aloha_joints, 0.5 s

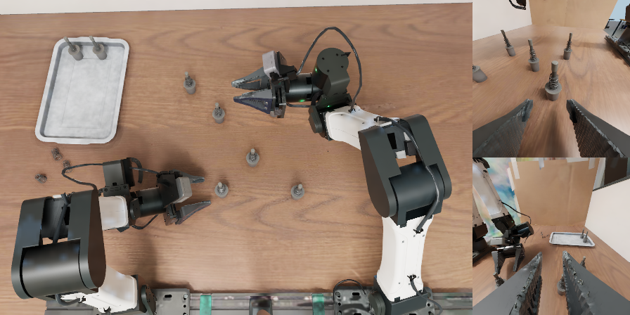R joints 17 126 70 58 -77 3, 409 38 188, -5 100 0, 100 5 0, 31. L joints 8 99 22 8 69 67, 239 128 42, 26 -90 -35, -96 -27 0, 47. Camera 24 24 895, 33 3 -94, -1 -100 -3
[0.138, 1.726, 0.376, 0.144, 1.197, 1.175, 0.48, 0.290, 2.192, 1.227, 1.018, -1.343, 0.051, 0.33]

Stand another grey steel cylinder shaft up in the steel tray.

[0.138, 1.729, 0.381, 0.140, 1.245, 1.186, 0.49, 0.290, 2.192, 1.227, 1.018, -1.343, 0.051, 0.32]
